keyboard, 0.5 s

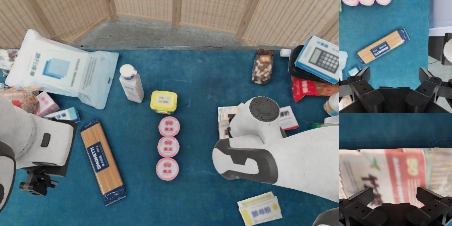R 230 875 228, 1 100 2, 5 2 -100, 85. L -238 558 100, 1 100 -2, -9 -2 -100, 85. Camera 873, 1 93 36, 100 -1 0

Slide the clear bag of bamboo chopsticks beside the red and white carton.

R> d47 f1 w4 q2
